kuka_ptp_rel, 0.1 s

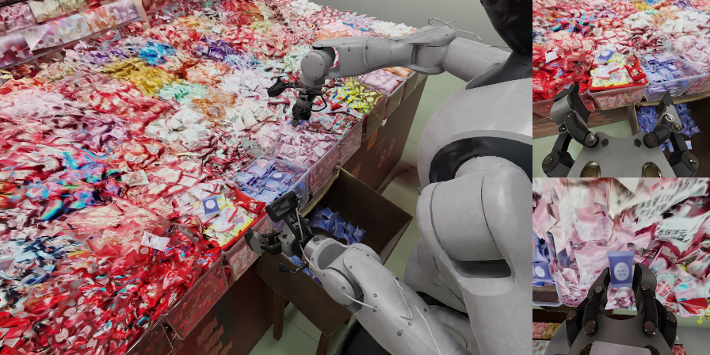R joints 3 -57 -5 -66 0 26 67, 573 -223 192, 24 1 -97, 15 -99 3, 39. L joints 126 -66 -89 -136 72 7 -12, 358 232 242, 95 -17 -26, -18 -98 1, 121. Camera 41 650 882, 44 -58 -69, -79 -61 0

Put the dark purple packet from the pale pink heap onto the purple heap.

R: PTP_REL {A1 0.82, A2 0.09, A3 -0.03, A4 -0.30, A5 0.05, A6 -0.01, A7 0.97}
R: GRIP(0.0)
